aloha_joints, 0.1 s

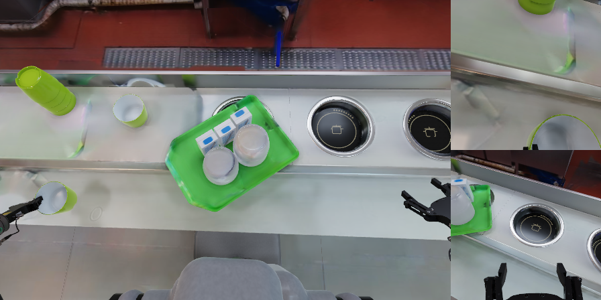R joints -63 45 106 -123 48 60 70, 260 -430 370, 77 28 -57, 36 -93 3, 70. L joints 68 59 -76 -86 -50 57 -47, 266 654 153, 55 -5 -84, 17 -97 16, 5. Camera 153 0 1007, 31 4 -95, 1 -100 -4
[1.181, 1.033, -1.322, -1.509, -0.865, 0.998, -0.817, 0.07, -1.097, 0.790, 1.853, -2.141, 0.831, 1.056, 1.220, 1.00]

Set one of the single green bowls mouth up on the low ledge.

[1.109, 1.022, -1.135, -1.467, -0.906, 0.884, -0.738, 0.00, -1.097, 0.790, 1.853, -2.141, 0.831, 1.056, 1.220, 1.00]
